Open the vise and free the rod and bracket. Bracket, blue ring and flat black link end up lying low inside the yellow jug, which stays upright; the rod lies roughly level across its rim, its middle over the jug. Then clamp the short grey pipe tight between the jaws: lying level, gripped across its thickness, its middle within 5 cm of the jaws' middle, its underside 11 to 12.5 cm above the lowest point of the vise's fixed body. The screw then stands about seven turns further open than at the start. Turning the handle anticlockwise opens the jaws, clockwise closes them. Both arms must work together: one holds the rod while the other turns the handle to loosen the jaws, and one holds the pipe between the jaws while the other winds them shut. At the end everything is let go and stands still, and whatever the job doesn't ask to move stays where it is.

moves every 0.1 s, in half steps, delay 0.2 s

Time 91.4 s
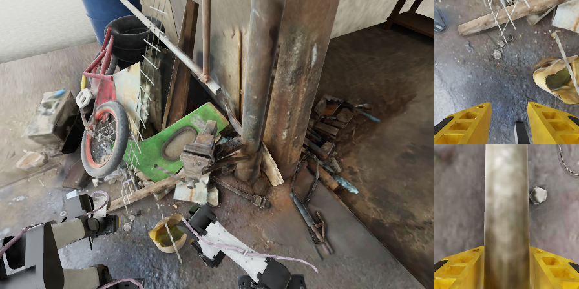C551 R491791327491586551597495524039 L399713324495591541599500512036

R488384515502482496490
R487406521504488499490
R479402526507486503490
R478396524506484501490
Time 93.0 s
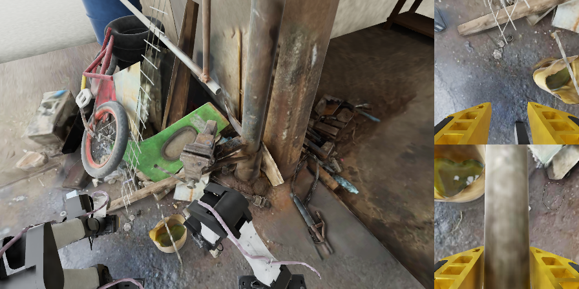C551 R487743323484592536581491558039 L399713324495591541599500512036

R453386517509478513490
R449400525511484517490
R445396525513482520490
R447390521511480517490
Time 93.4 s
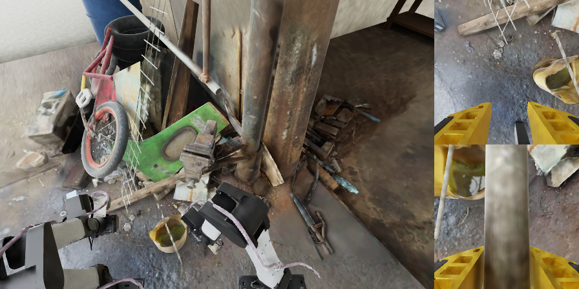C551 R485733323482593534575491565039 L399713324495591541599500512036

R444376521511478519490
R436386531514482524490
R431380534515482526490
R440376526513480523490
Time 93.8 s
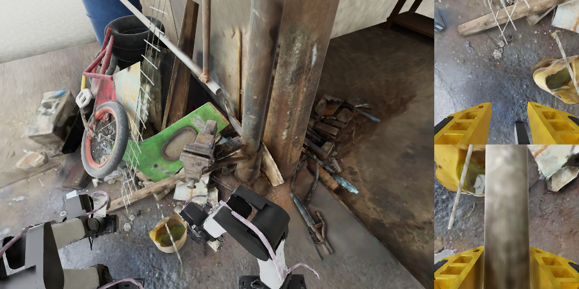C551 R485725321481594530570491571039 L399713324495591541599500512036

R445368518513478523490
R443382523515482526490
R443376526514482529490
R450370519512480525490
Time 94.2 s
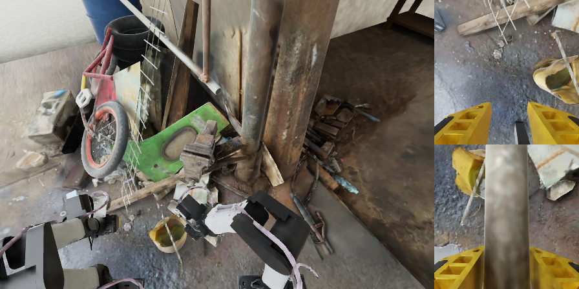C551 R481712321476593528563493577039 L399713324495591541599500512036

R456358513511476527490
R450372519514480529490
R453368524514482532490 L510492508504502502500
R466364521513482530490 L520484515507502503500
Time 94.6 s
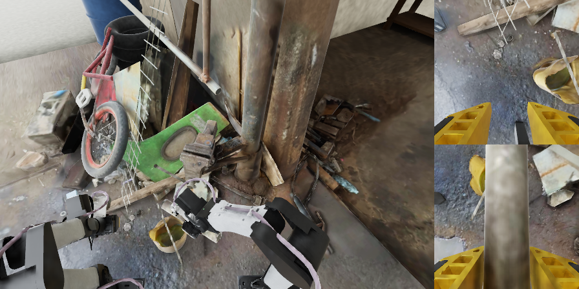C551 R479701320472593525555495583039 L399713324495591541599500512036

R474354515512480528490 L526478521509502503500
R467368519514482532490 L518484512507498503500
R467362522515480533490 L527478515508496502492
R477360520512480533490 L539470519512498504492
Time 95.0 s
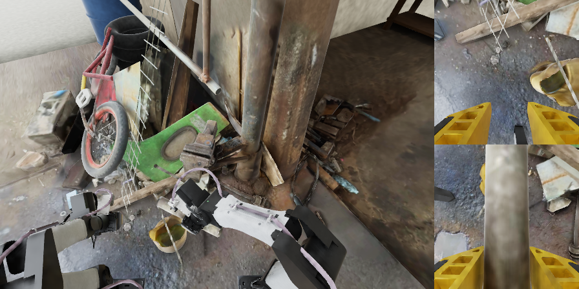C551 R479690319467592522549497587039 L403710327496589545600500508036

R486350519511478531490 L551462526515498504500
R477364520514482532490 L533474517512494504500
R487346531516478535490 L544464519517492503495
R503332537513474537490 L563446525525494505495
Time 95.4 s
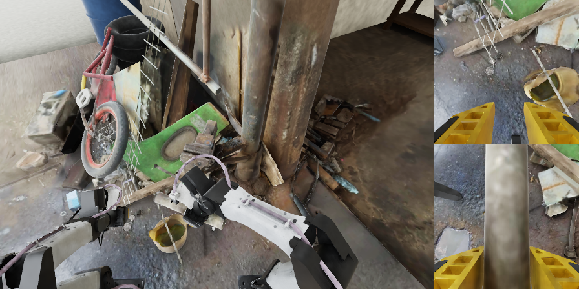C551 R481678320462591518543500590039 L411705332497585553600502504028

R501354533513478534490 L547456519522494504493
R498350552520476537490 L544450516527488504495
R512352557516472535490 L556442515532488505500
R518364570514474532490 L563436515537492502500
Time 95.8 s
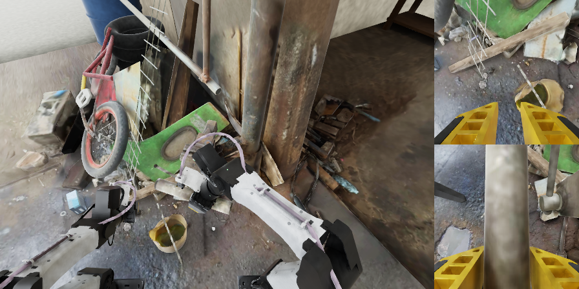C551 R485664326457589515538502593039 L422697336498578563600503500020

R511382577518476531490 L546444510534488501500
R506400566514476529490 L532452505530484502500
R495416539513478527490 L516470502521486503500
R498420547515482526490 L517468501523486502492
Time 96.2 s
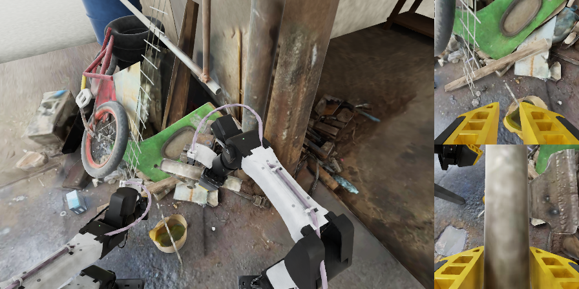C551 R492651338452586514533503594039 L435687338500565576600503497019

R502422554513484527490 L523460499527488501492
R508422569513486527490 L535454495532492500500
R503444563515488526490 L537450494534490501500
R492462546514488524490 L539448493536490500500
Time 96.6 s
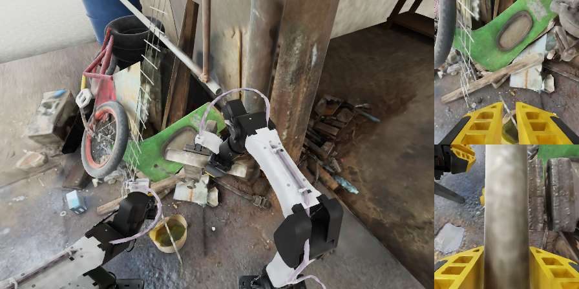C551 R497647347449585511528504596039 L442680338501554584600503497012

R483468526511488524490 L526460495530488502500
R478456514512490525490 L523464494529486504500
R477444508514492524490 L530462494532488505500
R478438503514494524490 L524468493526490507500
